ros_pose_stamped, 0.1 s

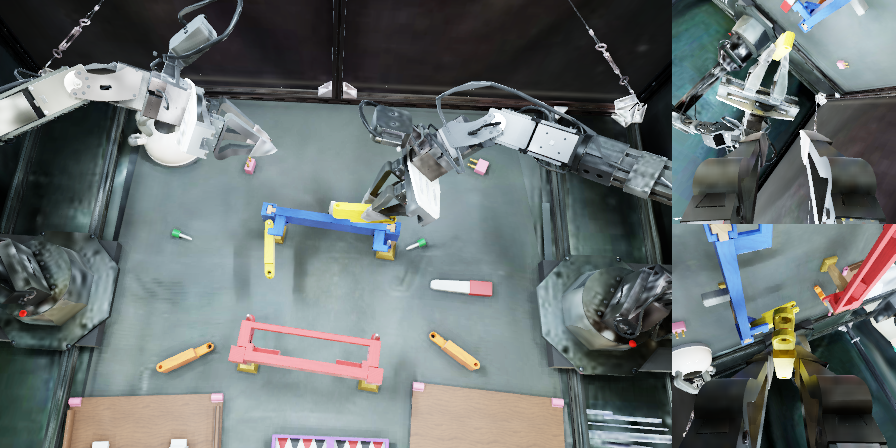R 99 -56 221, -27 71 -65, -92 0 38, 14. L 140 84 333, 0 -89 -46, 75 31 -59, 27. Camera -184 -12 924, 35 0 -94, 4 -100 1
right_pose: {position: {x: 0.0990, y: -0.0563, z: 0.2208}, orientation: {x: -0.586, y: 0.694, z: 0.394, w: 0.139}}
right_gripper: {position: 0.0135}
left_pose: {position: {x: 0.1403, y: 0.0835, z: 0.3329}, orientation: {x: 0.351, y: 0.779, z: -0.473, w: 0.213}}
left_gripper: {position: 0.0269}

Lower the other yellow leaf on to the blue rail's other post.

right_pose: {position: {x: 0.0920, y: -0.0827, z: 0.2002}, orientation: {x: -0.597, y: 0.703, z: 0.343, w: 0.179}}
right_gripper: {position: 0.0000}
left_pose: {position: {x: 0.1403, y: 0.0835, z: 0.3330}, orientation: {x: 0.352, y: 0.779, z: -0.473, w: 0.213}}
left_gripper: {position: 0.0280}
